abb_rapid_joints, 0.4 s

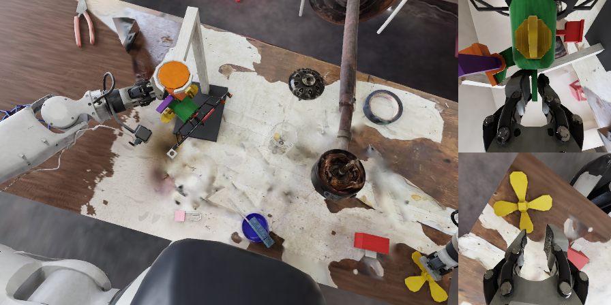R joints -102 51 68 -97 -155 35 -65, 240 -548 91, -39 -17 -90, -52 85 6, 30. L joints 130 13 -120 -102 105 23 27, 497 253 228, 60 -79 -16, 15 30 -94, 9. Camera 203 4 833, 27 7 -96, 26 -97 0
T_ROB_R: MoveAbsJ [-101.8,51.3,68.0,-97.2,-155.3,35.2,-65.1], vmax, fine, tool0;
T_ROB_R: g_MoveTo 29.9;
T_ROB_L: MoveAbsJ [130.1,13.0,-120.3,-101.6,104.9,23.2,26.9], vmax, fine, tool0;
T_ROB_L: g_MoveTo 8.7;

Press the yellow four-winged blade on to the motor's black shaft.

T_ROB_R: MoveAbsJ [-105.3,51.9,66.6,-96.2,-159.5,34.4,-61.7], vmax, fine, tool0;
T_ROB_R: g_MoveTo 30.1;
T_ROB_L: g_MoveTo 0.0;
